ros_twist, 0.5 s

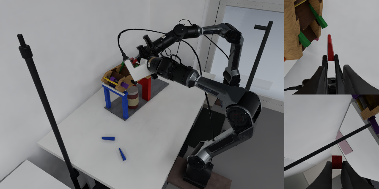R 374 97 338, 46 82 -33, -49 -8 -87, 9. L 345 138 353, 75 -56 -35, 47 7 88, 18. Camera -27 787 775, 38 -68 -63, -87 -49 0

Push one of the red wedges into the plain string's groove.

right_twist: {linear: {x: 0.001, y: -0.001, z: -0.001}, angular: {x: 0.00, y: 0.00, z: 0.00}}
right_gripper: {position: 0.000}
left_twist: {linear: {x: -0.018, y: 0.013, z: 0.009}, angular: {x: -0.01, y: -0.01, z: 0.01}}
left_gripper: {position: 0.019}
